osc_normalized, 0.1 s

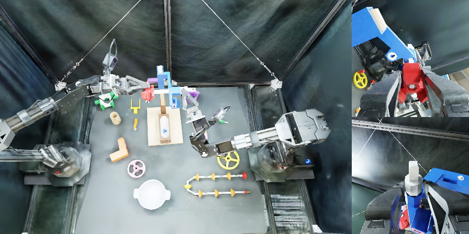R 156 -53 386, 87 31 37, 38 3 -92, 24. L 173 76 394, 5 -100 1, -36 -1 93, 24. Camera -251 -6 1043, 43 -2 -90, -2 -100 2

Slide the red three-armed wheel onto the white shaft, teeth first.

[0.000, 0.000, 0.000, 0.000, 0.000, 0.000, 0.41, 0.002, -0.018, 0.000, 0.000, 0.000, 0.000, 0.58]
